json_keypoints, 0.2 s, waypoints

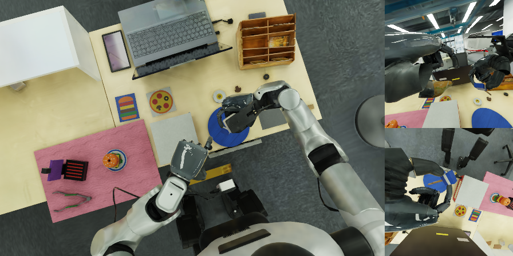R 367 -84 244, -63 48 -61, 71 68 -20, 24, tips 28 111 125, 18 142 135, 2 107 74, -20 110 78, -39 109 74. L 335 2 317, 33 -37 -87, -75 45 -48, 39, tips 55 -108 117, 60 -154 130, 28 -105 68, 7 -114 72, -12 -119 68. Camera 348 44 1263, 6 -2 -100, -34 -94 0
{"right": {"points": [442.7, -142.0, 316.5, 351.3, -99.1, 247.9, 382.8, -69.0, 239.2], "thumb": [27.7, 110.6, 125.0], "index": [18.1, 141.5, 134.9], "middle": [2.0, 107.1, 74.2], "ring": [-19.5, 110.1, 77.7], "little": [-39.5, 108.7, 74.3]}, "left": {"points": [295.6, 45.7, 421.3, 313.3, 14.7, 303.1, 357.5, -11.6, 331.2], "thumb": [55.3, -108.3, 117.1], "index": [60.0, -153.7, 129.6], "middle": [28.4, -105.1, 67.5], "ring": [7.3, -114.2, 72.0], "little": [-12.4, -119.4, 68.1]}}

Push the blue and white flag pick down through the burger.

{"right": {"points": [443.7, -101.1, 331.4, 352.7, -53.2, 268.8, 365.1, -37.8, 265.6], "thumb": [27.7, 110.4, 125.1]}, "left": {"points": [296.0, 45.6, 422.7, 315.1, 13.0, 305.4, 357.3, -11.9, 332.6], "thumb": [55.3, -107.7, 117.5]}}
